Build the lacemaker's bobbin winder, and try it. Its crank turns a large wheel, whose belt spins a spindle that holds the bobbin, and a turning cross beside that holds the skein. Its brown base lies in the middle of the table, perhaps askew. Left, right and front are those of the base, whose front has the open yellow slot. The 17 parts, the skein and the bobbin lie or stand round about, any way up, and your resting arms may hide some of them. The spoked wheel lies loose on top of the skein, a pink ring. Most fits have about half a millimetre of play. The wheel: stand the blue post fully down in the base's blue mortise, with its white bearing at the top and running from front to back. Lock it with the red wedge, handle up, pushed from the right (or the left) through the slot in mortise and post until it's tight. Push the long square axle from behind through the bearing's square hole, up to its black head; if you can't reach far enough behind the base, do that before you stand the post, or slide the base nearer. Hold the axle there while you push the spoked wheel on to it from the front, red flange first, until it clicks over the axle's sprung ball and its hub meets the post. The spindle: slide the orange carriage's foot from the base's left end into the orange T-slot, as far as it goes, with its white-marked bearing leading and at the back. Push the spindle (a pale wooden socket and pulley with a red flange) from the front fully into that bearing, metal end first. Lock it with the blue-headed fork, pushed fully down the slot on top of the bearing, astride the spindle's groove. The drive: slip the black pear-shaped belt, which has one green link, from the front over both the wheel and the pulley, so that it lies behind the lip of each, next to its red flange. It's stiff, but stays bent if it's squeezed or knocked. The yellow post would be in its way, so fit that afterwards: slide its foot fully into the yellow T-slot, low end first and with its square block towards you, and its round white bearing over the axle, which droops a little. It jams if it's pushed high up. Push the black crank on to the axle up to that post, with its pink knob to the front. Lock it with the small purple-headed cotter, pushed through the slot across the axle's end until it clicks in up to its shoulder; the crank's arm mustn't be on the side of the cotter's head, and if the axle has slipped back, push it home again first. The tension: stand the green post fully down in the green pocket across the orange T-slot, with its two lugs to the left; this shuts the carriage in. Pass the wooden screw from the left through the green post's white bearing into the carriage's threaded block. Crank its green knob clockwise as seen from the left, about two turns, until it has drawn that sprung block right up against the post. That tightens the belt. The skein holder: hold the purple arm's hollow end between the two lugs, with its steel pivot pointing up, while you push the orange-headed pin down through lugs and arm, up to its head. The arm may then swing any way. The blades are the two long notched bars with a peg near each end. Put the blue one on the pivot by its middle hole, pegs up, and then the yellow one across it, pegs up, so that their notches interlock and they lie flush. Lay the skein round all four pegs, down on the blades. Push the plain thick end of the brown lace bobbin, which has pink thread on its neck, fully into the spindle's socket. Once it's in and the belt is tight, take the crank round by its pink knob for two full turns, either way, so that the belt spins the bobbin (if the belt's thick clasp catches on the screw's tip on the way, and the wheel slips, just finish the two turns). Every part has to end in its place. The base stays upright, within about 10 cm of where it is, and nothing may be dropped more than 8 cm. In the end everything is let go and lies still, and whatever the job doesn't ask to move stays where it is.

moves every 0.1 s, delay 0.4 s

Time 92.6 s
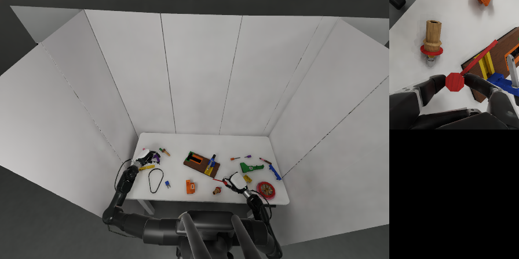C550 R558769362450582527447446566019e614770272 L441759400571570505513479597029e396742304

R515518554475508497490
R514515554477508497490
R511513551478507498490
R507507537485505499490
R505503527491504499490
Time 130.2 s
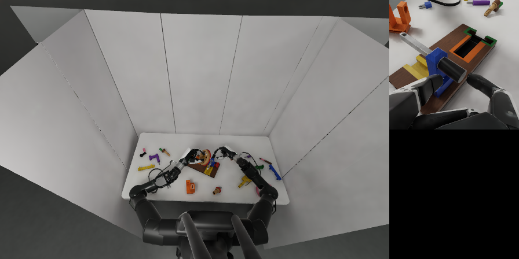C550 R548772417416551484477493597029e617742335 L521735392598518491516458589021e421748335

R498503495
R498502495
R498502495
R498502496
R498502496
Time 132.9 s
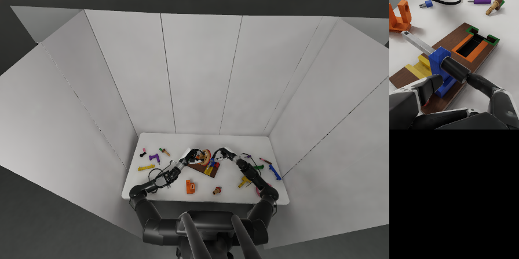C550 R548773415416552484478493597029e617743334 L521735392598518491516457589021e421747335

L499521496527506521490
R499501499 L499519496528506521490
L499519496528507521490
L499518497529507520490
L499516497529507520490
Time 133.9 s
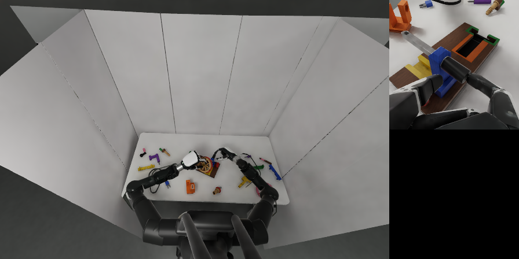C550 R548773415416552484478493597029e617743334 L523751385570570513567429520021e418738339

L502514494529507519490
L502514493528507519490
L503514492528507519490
L504514492528508519490
L504514492528508519490
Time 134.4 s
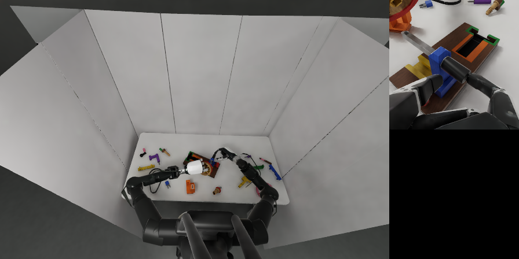C550 R548773415416552484478493597029e617743334 L523760382549574546587457477021e418733342

R499501499 L505514493528508519490
L506514492526507518490
L507511498519506513490
L509507504512504509490
L508502508507502504490
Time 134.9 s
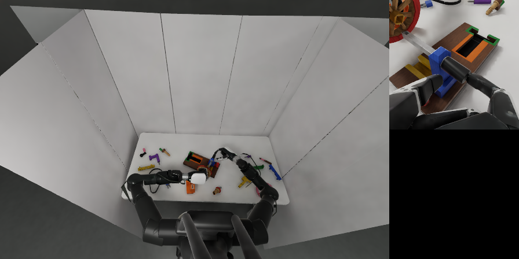C550 R548773415416552484478493597029e617743334 L523770379534555577589508455021e420729346

L506498508503501501490
L504498504
L502498502
L502498501
L501498501
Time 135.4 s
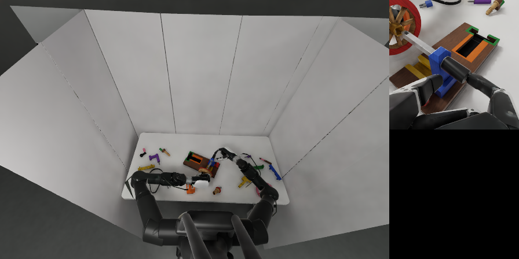C550 R548773415416552484478493597029e617743334 L525775380532539587582534455021e425728349

L501498500
L501498500
hold
hold
hold
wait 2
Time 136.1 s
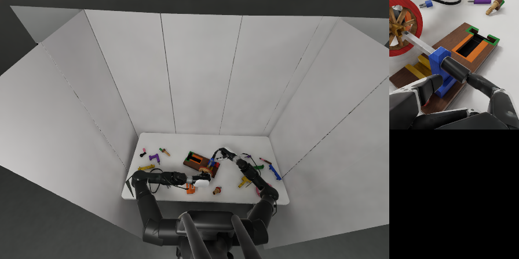C550 R548773415416552484478493597029e617743334 L526774381532538587582534455021e426727350

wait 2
L501499502
L502498504499499501490
L503498506
R499501499 L503498507
L502499507
L502500506
L503499506
L502498507
L502498507
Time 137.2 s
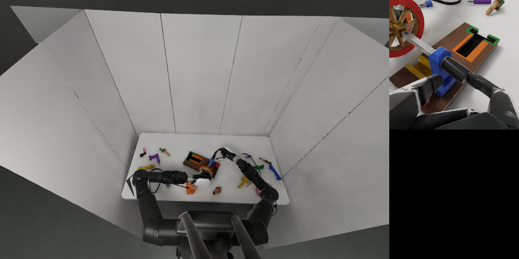C550 R548773415416552484478493597029e617743334 L527773382531539587582535455021e427727351

L502498506
L500498505
L499498504
L499499503
L499499503
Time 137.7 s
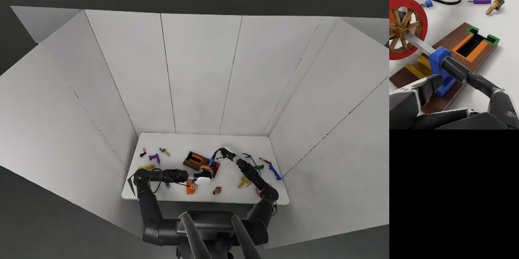C550 R548773415416552484478493597029e617743334 L528773385532539586582534454021e428726352

L499499503
L499499502
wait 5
L500500502
L501499504500499500490
L502499505
L502499508
L503498509
L503499506
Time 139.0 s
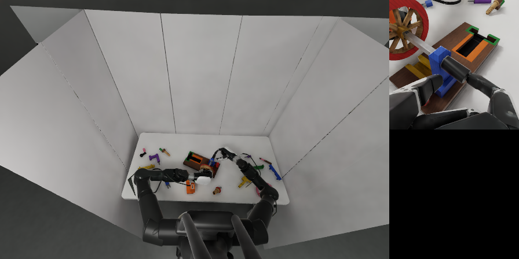C550 R548773415416552484478494597029e617743334 L529773385532539586582535454021e429726352

L503499505
L502499505
L501499504
L501499502
hold
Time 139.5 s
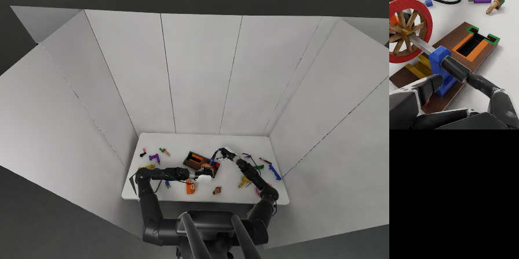C550 R548773415416552484478494597029e617743334 L530773388531540586582535455021e431726353

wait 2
L501498502
L502498505
L504498510
L506497514
L507498515
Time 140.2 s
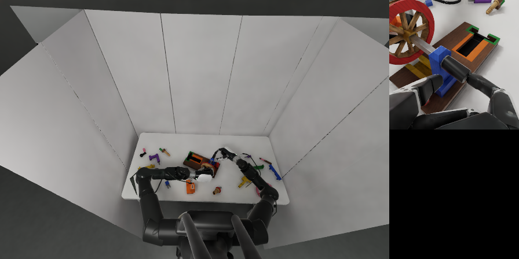C550 R548773415416552484478494597029e617743334 L530773389531540586582535455021e432726354

L507498516
L507497515
L506497513
L505497511
L504497510
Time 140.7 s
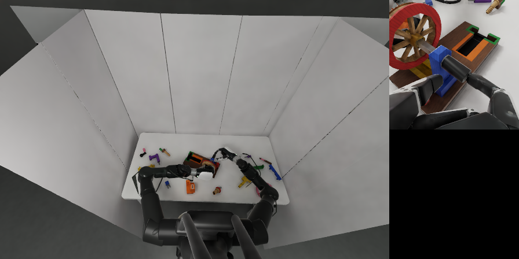C550 R548773415416552484478494597029e617743334 L533773394531540586582535454021e435725355

L504497509
L504496509
L503496508
L502496507
L502496507501499498490
